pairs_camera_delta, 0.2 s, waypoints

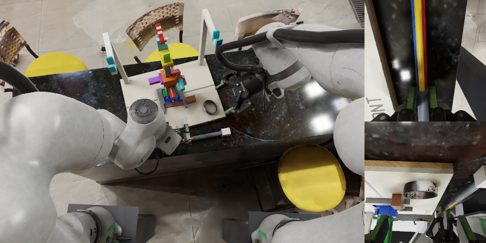R 137 -73 905, -67 41 62, 29 91 -29, 83. L -86 85 923, 1 32 95, 19 93 -32, 15. Camera 917, -1 -32 -95

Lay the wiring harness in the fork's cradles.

R: position x=-3 y=-1 z=+13 rotation rx=-0.8 ry=-0.1 rz=-1.8 grip=-1 | L: position x=-1 y=+1 z=+1 rotation rx=+0.0 ry=+0.1 rz=+0.2 grip=-15
